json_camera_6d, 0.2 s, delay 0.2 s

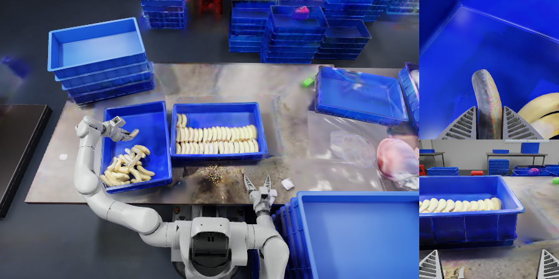R 264 209 1286, 2 -63 78, 100 3 -1, 119. L -496 -23 1416, 28 13 95, 65 71 -29, 30. Camera 1330, 2 -51 -86
{"right": {"position": [0.264, 0.209, 1.286], "rotation": [0.015, -0.780, -0.626, 1.000, 0.026, -0.009], "gripper": 0.119}, "left": {"position": [-0.496, -0.023, 1.416], "rotation": [0.709, -0.696, -0.113, 0.645, 0.706, -0.292], "gripper": 0.030}}

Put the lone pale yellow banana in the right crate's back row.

{"right": {"position": [0.264, 0.209, 1.286], "rotation": [0.015, -0.780, -0.626, 1.000, 0.026, -0.009], "gripper": 0.119}, "left": {"position": [-0.482, -0.055, 1.378], "rotation": [0.600, -0.798, -0.059, 0.772, 0.597, -0.218], "gripper": 0.010}}
